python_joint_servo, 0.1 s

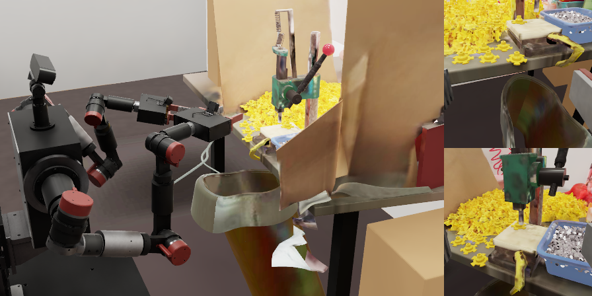R joints 157 -102 -93 -110 13 90 -3, 564 -117 182, 90 43 -3, 43 -90 0, 70. L joints -123 -108 154 -137 35 106 -26, 516 126 92, 92 -33 -20, -33 -94 0, 70. Torso joints 132. Base. Camera -90 -1644 876, 34 83 -44, 92 -38 0
right.servo_j([2.738, -1.784, -1.616, -1.924, 0.225, 1.574, -0.050])
right.gripper.move(0.070)
left.servo_j([-2.152, -1.891, 2.687, -2.385, 0.616, 1.851, -0.450])
left.gripper.move(0.070)
torso.move(0.132)
base.move(0.000, 0.000, 0.000)

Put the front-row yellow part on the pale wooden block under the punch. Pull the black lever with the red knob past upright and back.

base.move(0.009, -0.003, 0.000)
